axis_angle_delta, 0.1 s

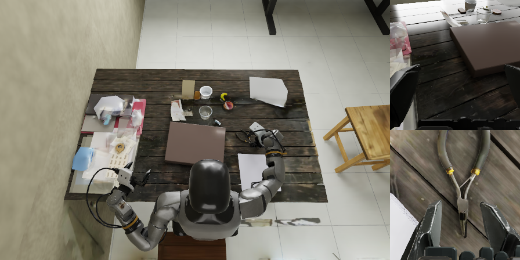R 349 -237 29, 24 29 -92, 71 -71 -4, 39. L 163 281 152, 89 -36 -28, -36 -93 4, 82. Camera -144 48 1091, 46 1 -89, 3 -100 1

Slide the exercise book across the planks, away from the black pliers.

right position: -3.1 -1.0 1.6; rotation: 0.31 0.36 0.88 8.5; gripper: 7.2
left position: 0.0 0.0 0.0
